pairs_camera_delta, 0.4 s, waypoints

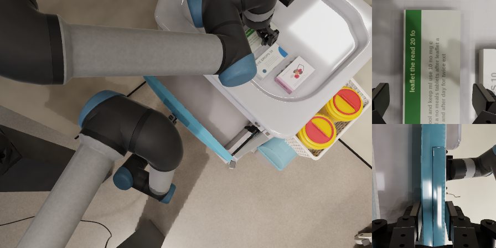R -47 -22 943, 56 -66 -50, -46 25 -85, 23. L 202 -271 787, 19 6 98, 68 71 -17, 76. Camera 755, 0 -24 -97

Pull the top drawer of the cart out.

R: position x=-85 y=+77 z=-17 rotation rx=-0.5 ry=+0.2 rz=+0.2 grip=+1 | L: position x=+0 y=+0 z=+0 grip=+1
